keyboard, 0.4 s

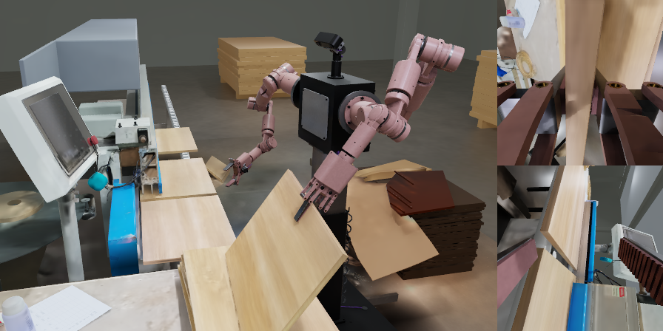R -107 822 2074, -53 18 -83, -10 -98 -15, 80. L 143 560 1131, -56 82 -13, 80 58 18, 16. Camera 923, 0 34 94, 100 0 0

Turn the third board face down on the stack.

L> d6 r19 w4 i1 l5 x16
